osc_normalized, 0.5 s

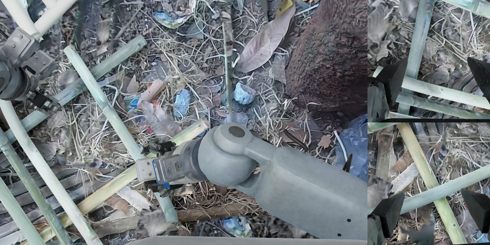R 270 109 135, 5 50 -86, 95 24 19, 71. L 414 328 163, 13 -9 -99, -58 -81 0, 70. Camera 103 29 1183, 25 0 -97, 2 -100 0

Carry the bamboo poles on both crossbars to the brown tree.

[-0.219, 0.416, -0.148, -0.089, -0.084, 0.390, -0.38, -0.012, 0.336, -0.241, -0.076, -0.051, -0.372, -0.38]
